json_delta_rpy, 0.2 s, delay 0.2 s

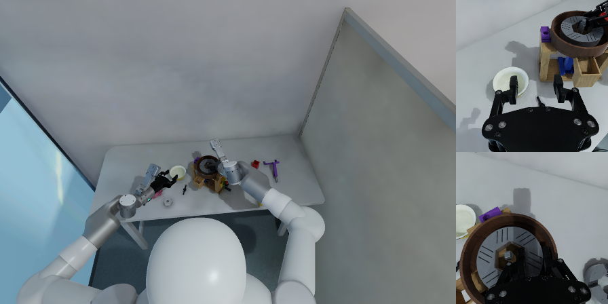R 661 -12 158, 68 34 -65, 45 -90 0, 24. L 574 192 188, 80 -50 -34, -53 -85 -1, 45. Camera -57 -51 1142, 63 -3 -78, -3 -100 1

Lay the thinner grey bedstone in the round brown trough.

{"right": {"position": {"x": 0.3, "y": 0.5, "z": 0.6}, "rotation": {"roll": 0.2, "pitch": -0.1, "yaw": 0.1}, "grip": 0.54}, "left": {"grip": 0.63}}
